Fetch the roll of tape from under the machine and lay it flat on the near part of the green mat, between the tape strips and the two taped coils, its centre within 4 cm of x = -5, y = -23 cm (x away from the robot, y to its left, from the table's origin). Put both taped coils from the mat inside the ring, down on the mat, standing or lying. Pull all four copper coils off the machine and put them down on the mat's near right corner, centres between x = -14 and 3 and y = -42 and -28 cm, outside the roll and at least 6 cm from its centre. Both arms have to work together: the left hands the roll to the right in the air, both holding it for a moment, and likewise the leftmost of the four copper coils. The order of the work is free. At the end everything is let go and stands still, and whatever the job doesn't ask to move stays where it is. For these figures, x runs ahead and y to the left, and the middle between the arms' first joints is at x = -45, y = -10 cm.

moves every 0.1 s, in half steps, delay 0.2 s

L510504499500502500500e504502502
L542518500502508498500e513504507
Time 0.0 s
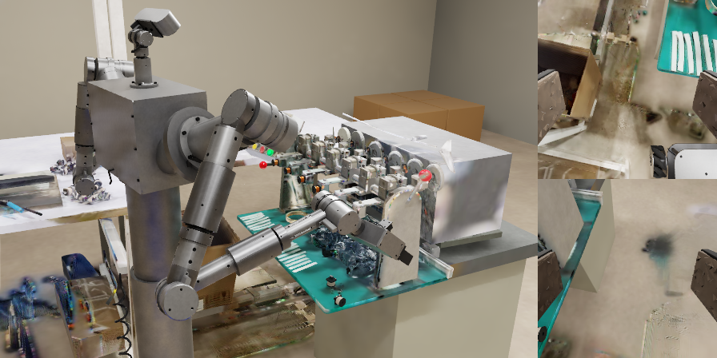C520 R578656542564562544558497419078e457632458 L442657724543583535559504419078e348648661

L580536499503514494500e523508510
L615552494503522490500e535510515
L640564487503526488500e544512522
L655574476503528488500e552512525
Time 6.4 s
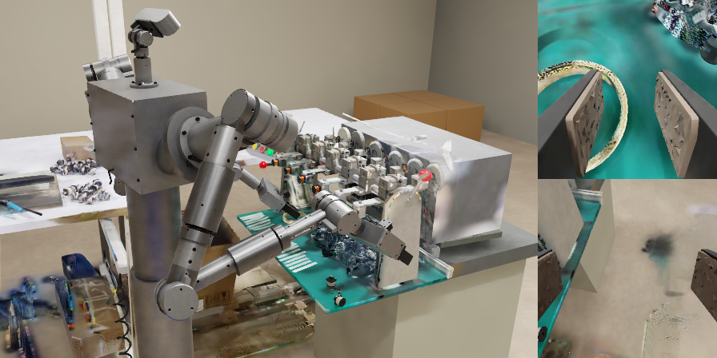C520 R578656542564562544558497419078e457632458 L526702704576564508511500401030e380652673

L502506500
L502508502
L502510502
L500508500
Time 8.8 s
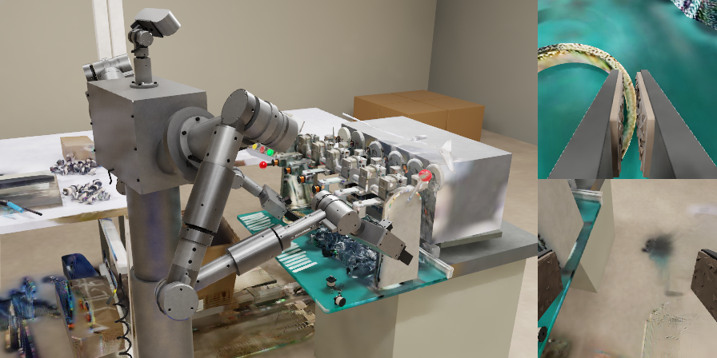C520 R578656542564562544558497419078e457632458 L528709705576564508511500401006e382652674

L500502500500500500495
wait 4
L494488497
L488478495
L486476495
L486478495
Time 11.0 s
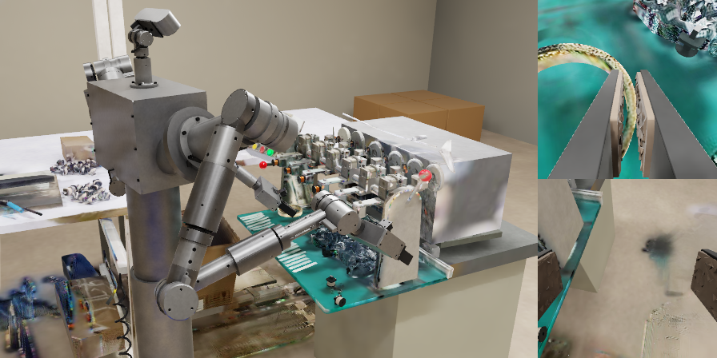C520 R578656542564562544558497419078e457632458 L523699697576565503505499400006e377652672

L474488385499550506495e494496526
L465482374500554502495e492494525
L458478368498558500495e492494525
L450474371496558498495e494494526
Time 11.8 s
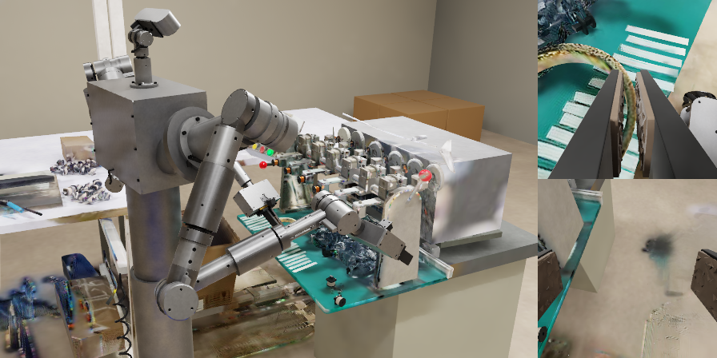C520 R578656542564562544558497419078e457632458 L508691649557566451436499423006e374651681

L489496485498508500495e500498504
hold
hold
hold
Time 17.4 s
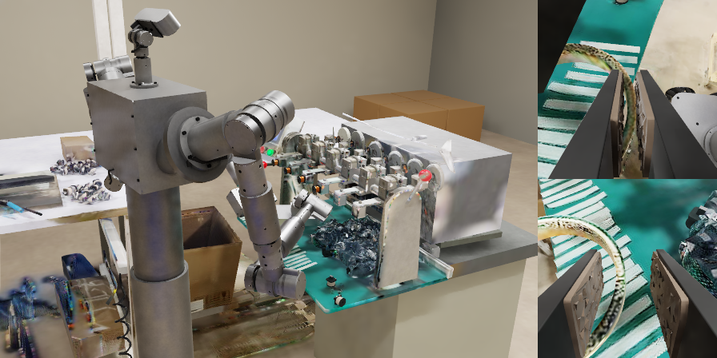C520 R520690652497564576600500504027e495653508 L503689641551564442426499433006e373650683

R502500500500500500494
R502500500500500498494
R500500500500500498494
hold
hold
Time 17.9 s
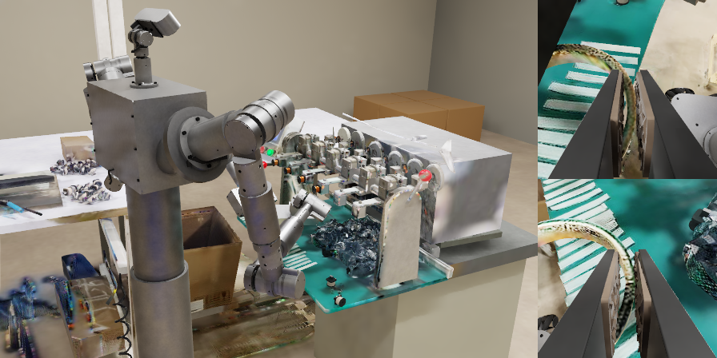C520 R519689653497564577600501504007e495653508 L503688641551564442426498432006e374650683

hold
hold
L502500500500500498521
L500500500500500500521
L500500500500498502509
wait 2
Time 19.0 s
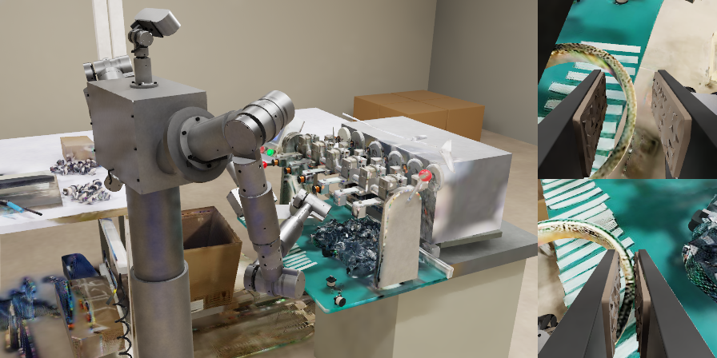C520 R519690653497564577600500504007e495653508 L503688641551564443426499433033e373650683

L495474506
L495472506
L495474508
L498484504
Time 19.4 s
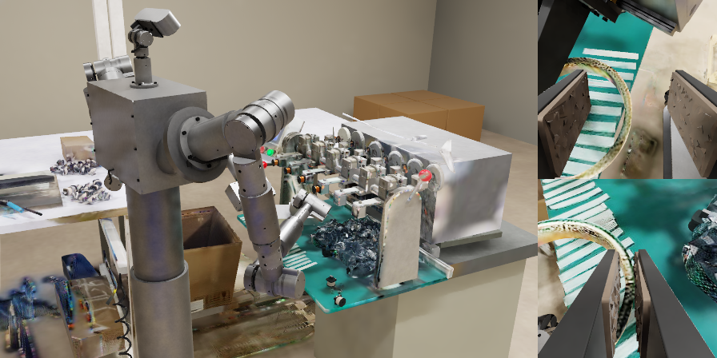C520 R519690653497564577600500504007e495653508 L502683642551564443426499433046e373650684

L500496500
hold
hold
hold
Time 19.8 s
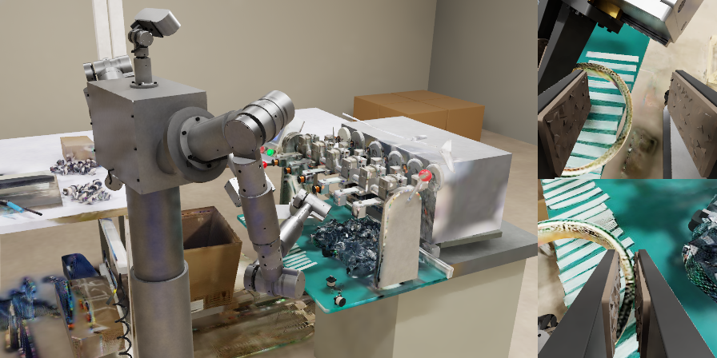C520 R519690653497564577600500504007e495653508 L501680643551564443426499433046e373650685

L500500504e500500500
L503498516502494502500e500500500
L507494533505486507500e502500498
L510490547507478509500e504502496
L512486561507472509500e503502494
L511480575509466511500e505502492
L510474589509458511500e505502492
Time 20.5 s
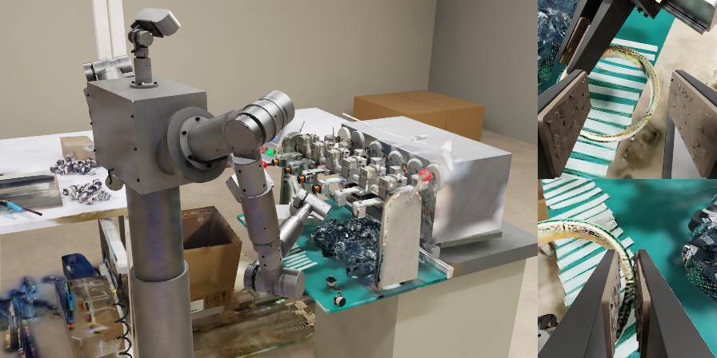C520 R519690653497564577600500504007e495653508 L503679651555569452435498424046e373650685

L509466599509452507500e503502492
L504460607508448505500e503502492
L500452612506446503500e505502492
L494446614504444500500e507502491
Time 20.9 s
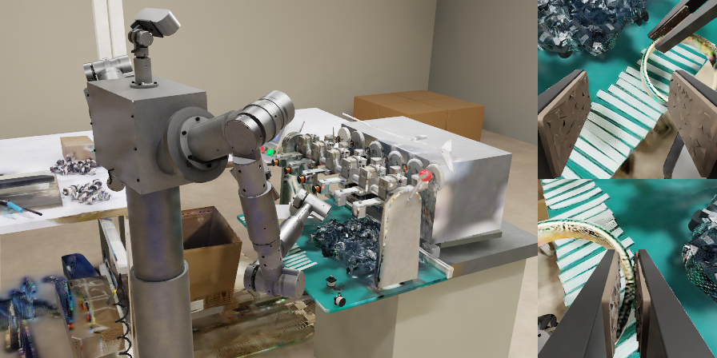C520 R519690653497564577600500504007e495653508 L505673671561575476464499407046e374650683

L486444609502444496500e507502491
L481444603503446494500e505502492
L477446594501448494500e507502495
L476450582501454492500e507502495
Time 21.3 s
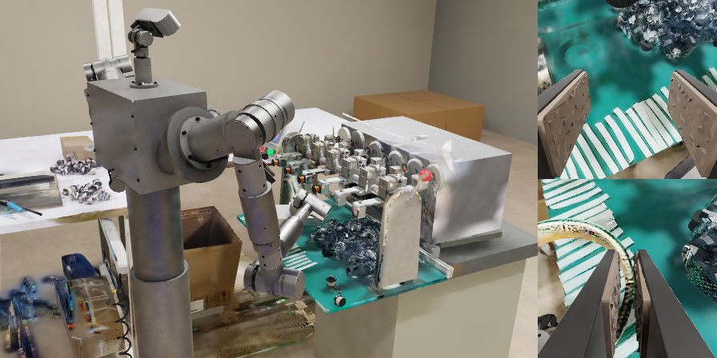C520 R519690653497564577600500504007e495653508 L503662695566575505506502400046e375651682

L476456566501464492500e503502494
L480466546499474492500e500502496
L488480527498484496500e500500498
L495494510e502500498
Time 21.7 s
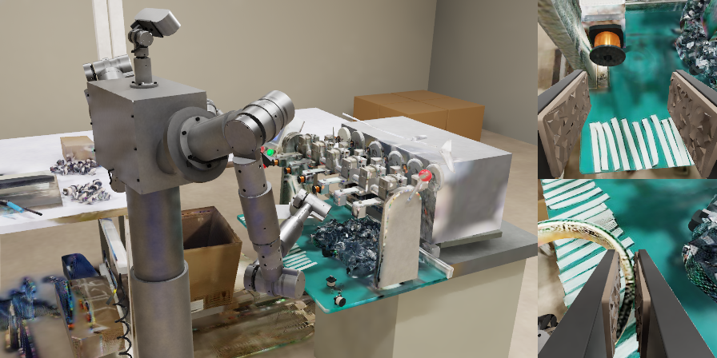C520 R519690653497564577600500504007e495653508 L498652711565572525536500407046e376651681

hold
hold
hold
hold
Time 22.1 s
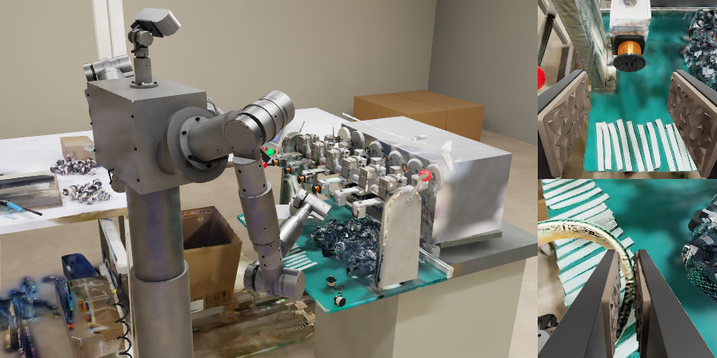C520 R519690653497564577600500504007e495653508 L497650714564571528541499409046e376651680

R520512480500506502494e502502480
R565536428500520502494e504502430
R607560365500532500494e505498376
R612566327498534500494e500486347
R587554333498530500494e495476357
R551532384498520498494e495478401
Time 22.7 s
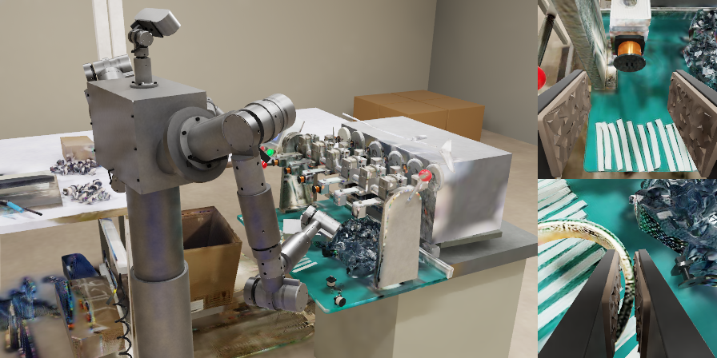C520 R535697634509564577599500488007e496653492 L497650714564571528541499409046e376651680

R518514451498508500494e498488460
R503502490
hold
hold
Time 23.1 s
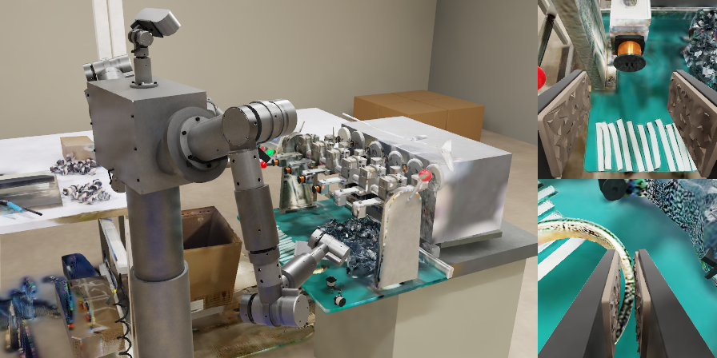C520 R544704614519565574597500476007e495650474 L497650714564571528541499409046e376651680

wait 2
R500508500
R500518500
R500522500
R500520500
R500516500
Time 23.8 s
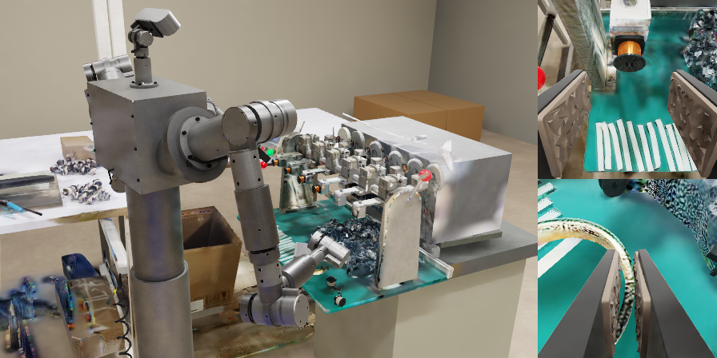C520 R544705614518564574597501475007e495650474 L497650714564571528541499409046e376651680

R500512500
R500506500500498500516
R500502500500498500516
R500500500500500498506
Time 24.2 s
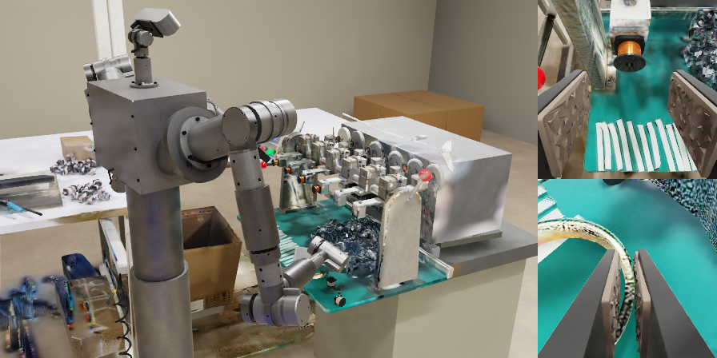C520 R544708614518564574597501476011e496650474 L497650714564571528541499409046e376651680

hold
hold
hold
R500488500
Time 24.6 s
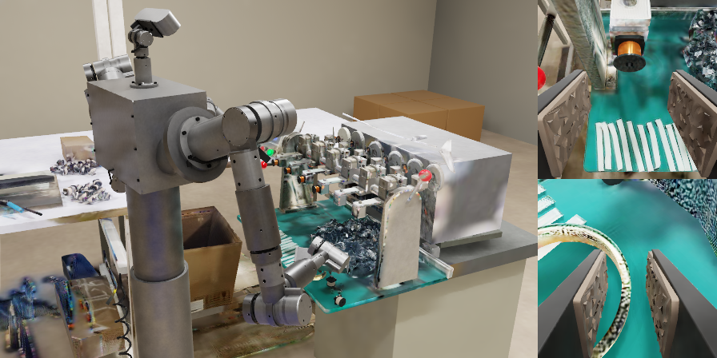C520 R544708615518564574597500476022e496650474 L497650714564571528541499409046e376651680

R500476500
R500472502
R500480500
R498480500500500500524
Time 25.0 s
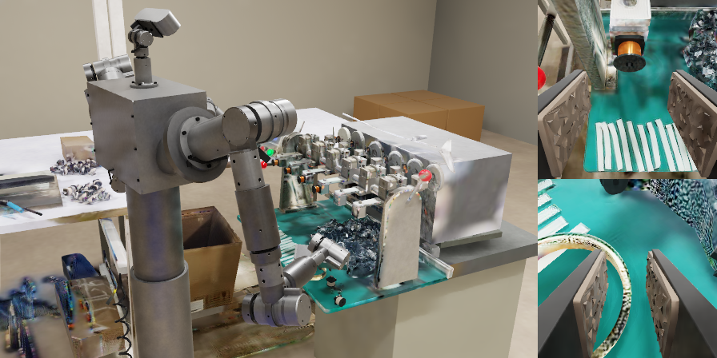C520 R544705615518564574597499477022e496650474 L497650714564571528541499409046e376651680

R496476498500500500524
R496472498500500500507
R496472498
R498480500
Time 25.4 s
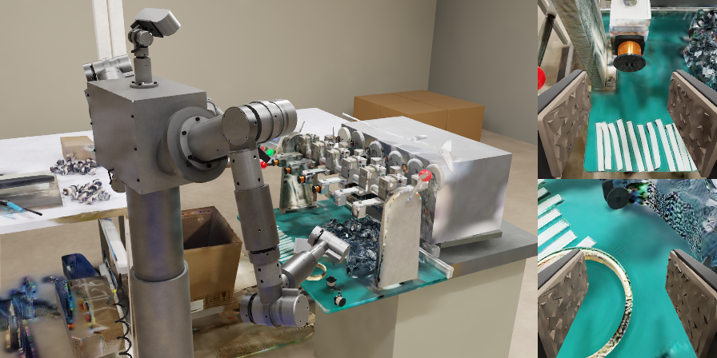C520 R544700614518564574597500477046e495650473 L497650714564571528541499409046e376651680

R500492500
hold
hold
hold
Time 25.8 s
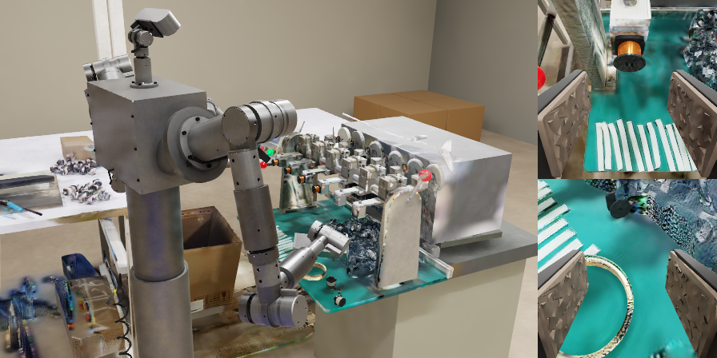C520 R543697614518564574597500477046e493650473 L497650714564571528541499409046e376651680

R495502493502504502500e482498498
R484502478504512504500e436494492
R476504456503524506500e384484491
R478504432501538508500e342466498
R490502407499548510500e318446510
R509502382495552508500e315426525
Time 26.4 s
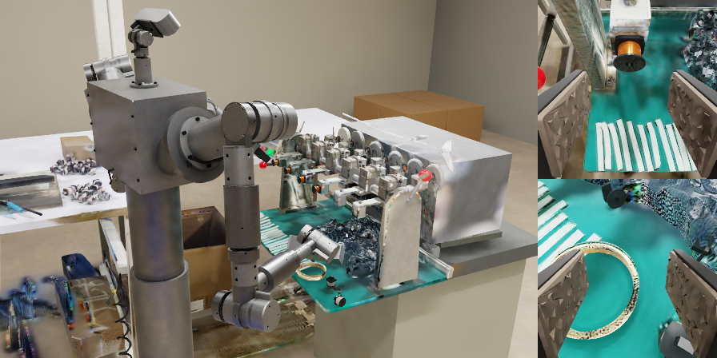C520 R540697608526564573593503464046e477646473 L497650714564571528541499409046e376651680

R520504363489552505500e332414539
R525504360486550503500e361414548
R521502379486540501500e399428547
R513502421490524499500e441454533
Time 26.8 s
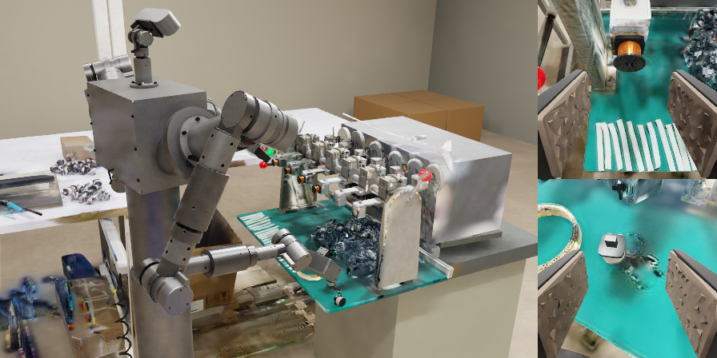C520 R543698583547568556574504433046e443633477 L497650714564571528541499409046e376651680

R505502468496510500500e477480514
R501502494
R500500500
hold
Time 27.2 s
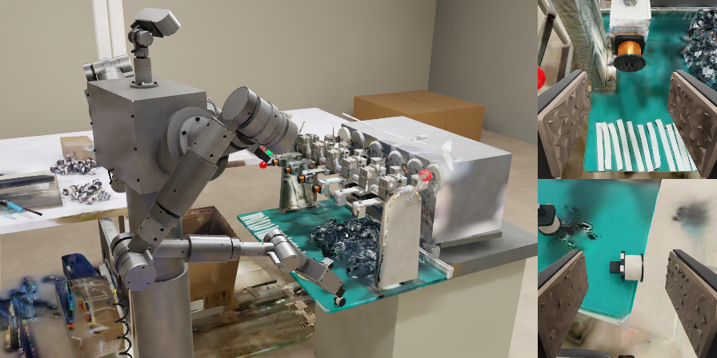C520 R545698569555571544563500422046e431624483 L497650714564571528541499409046e376651680

hold
R504510502
R507520507
R509522509e530524483
R509522509e534526475
R511524509
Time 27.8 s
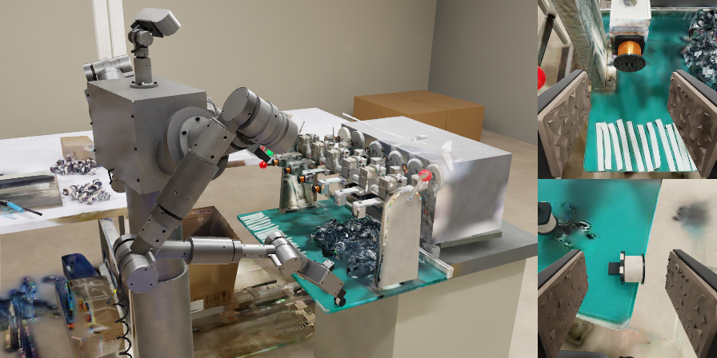C520 R547700570555571544562500422046e433626483 L497650714564571528541499409046e376651680

R511524509
R511522509
R511520511e529520487
R507512507e528516480
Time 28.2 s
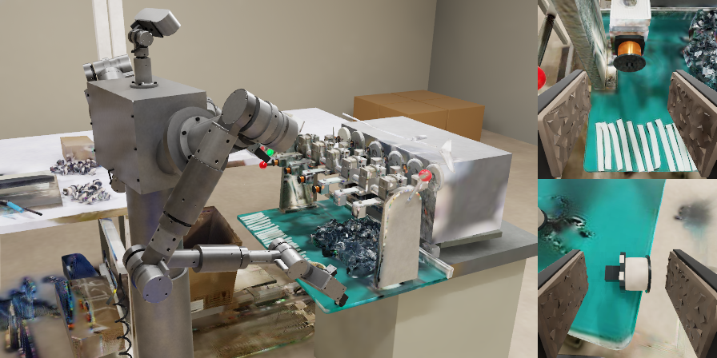C520 R549706571555571544562500422046e438630481 L497650714564571528541499409046e376651680

R506506503
R504508504
R502506502500500500460
R500502500500500500460e509504491
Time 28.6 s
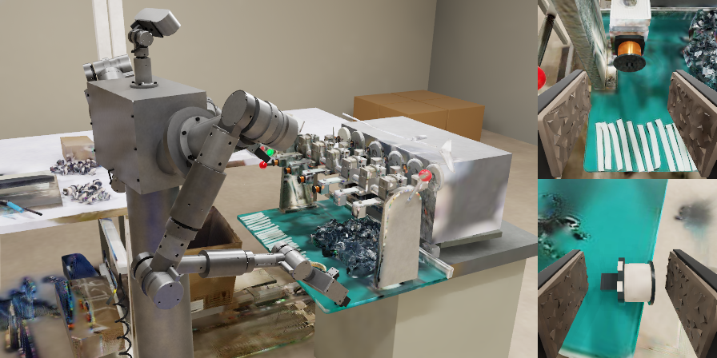C520 R550708573555571544562500422046e442633480 L497650714564571528541499409046e376651680

R500500500500500500472e509504491
R500500500500498500472
R500500500500500500472
R498488500
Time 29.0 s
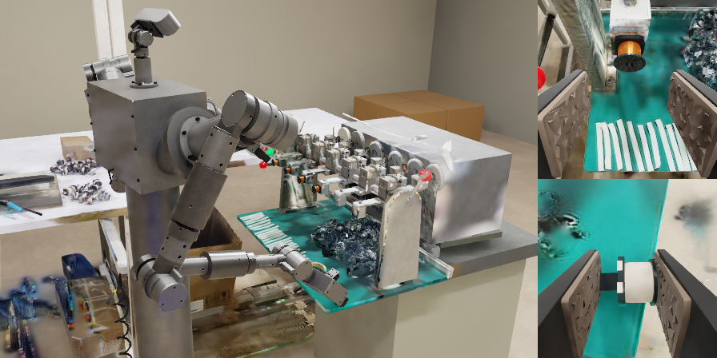C520 R550709573555571544562500422029e443633479 L497650714564571528541499409046e376651680

R496476500
R496472498
R494472497e504496480
R494472497e506498476
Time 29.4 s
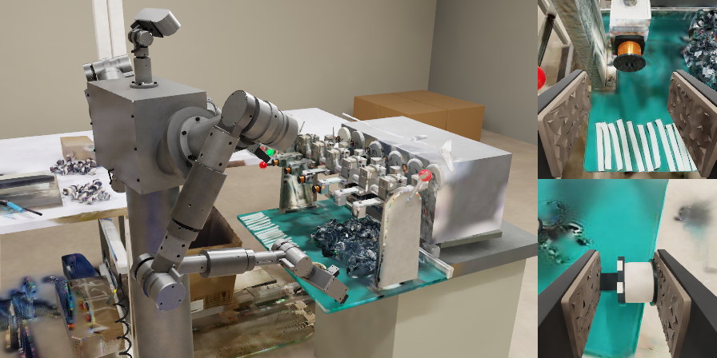C520 R550705573556571544562500421029e442633478 L497650714564571528541499409046e376651680

R496474496
R496476496
R496486498
hold
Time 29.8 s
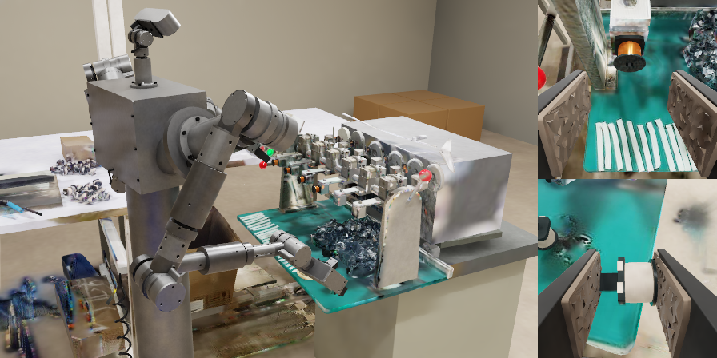C520 R549700572556571544562500422029e442632476 L497650714564571528541499409046e376651680

hold
hold
R495500512502498502490e508506497
R482502539504496504490e522516496
R467502571507492509490e542530498
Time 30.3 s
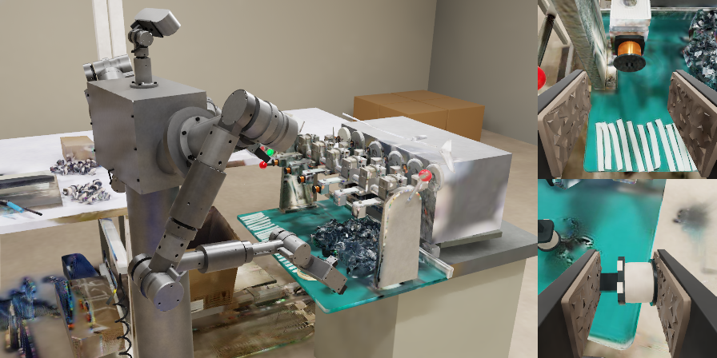C520 R549699572555571544562500422029e443632476 L497650714564571528541499409046e376651680

R451502596509488513490e562542500
R440502609509488515490e582550503
R434504610505488514490e600556509
R438504603501488510490e613556518
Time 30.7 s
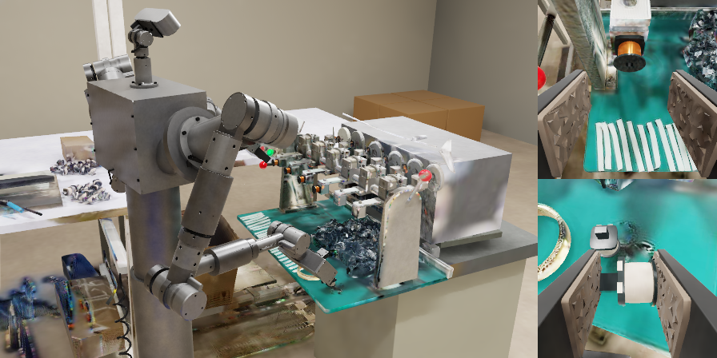C520 R540699588547572551566510425029e452638476 L497650714564571528541499409046e376651680

R450506588497490506490e624550527
R466508569494494499490e631544534
R487506553491500493490e633534542
R512502541491504487490e628524550
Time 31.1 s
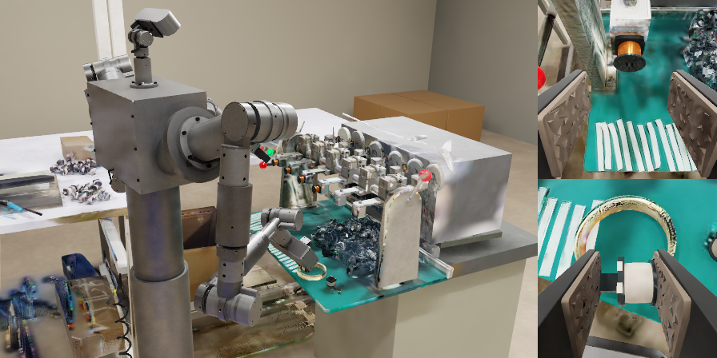C520 R527701608537576554569516429029e475649480 L497650714564571528541499409046e376651680

R533496531494508481490e618512549
R544492522496510482490e606504546
R547488516498510482490e589498540
R543488512499508484490e566494530
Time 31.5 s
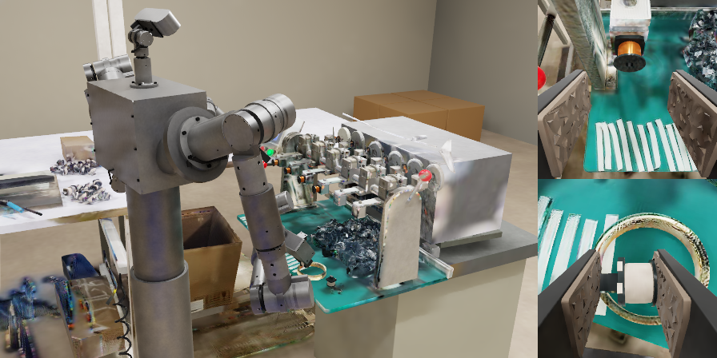C520 R528702615545576548567508426029e498654488 L497650714564571528541499409046e376651680

R530490507501504490490e539496518
R512496501e516498505
hold
hold
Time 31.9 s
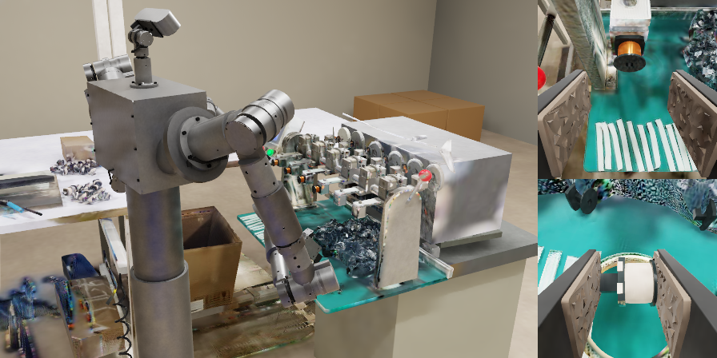C520 R536700618555571545563501422029e512653495 L497650714564571528541499409046e376651680

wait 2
R502508500
R502518500
R500522500
R500522500
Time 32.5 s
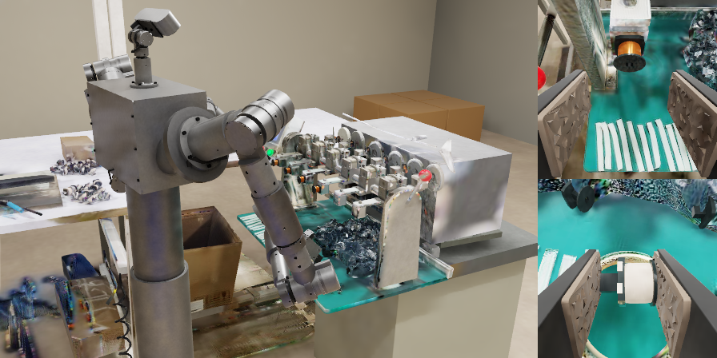C520 R537701617555571545563500422029e512653495 L497650714564571528541499409046e376651680

R500522500
R500520500
R500516500
R500514500
